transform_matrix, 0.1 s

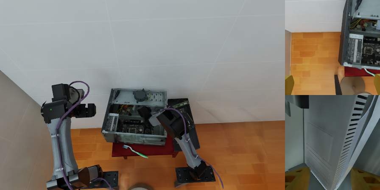R 443 -26 51, 70 -2 -71, -71 -7 -70, 43. L 274 308 428, 48 -2 -88, -1 -100 2, 93. Camera -118 16 1108, 57 -1 -82, -5 -100 -2
right matrix: 0.041 -0.711 0.702 0.443 -0.997 -0.075 -0.018 -0.026 0.065 -0.699 -0.712 0.051; gripper: 0.043
left matrix: 0.877 -0.014 0.481 0.274 -0.005 -1.000 -0.020 0.308 0.481 0.015 -0.877 0.428; gripper: 0.093

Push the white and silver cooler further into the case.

right matrix: -0.105 -0.622 0.776 0.469 -0.986 -0.035 -0.162 -0.048 0.128 -0.782 -0.610 0.058; gripper: 0.038
left matrix: 0.877 -0.015 0.481 0.274 -0.005 -1.000 -0.021 0.308 0.481 0.015 -0.877 0.428
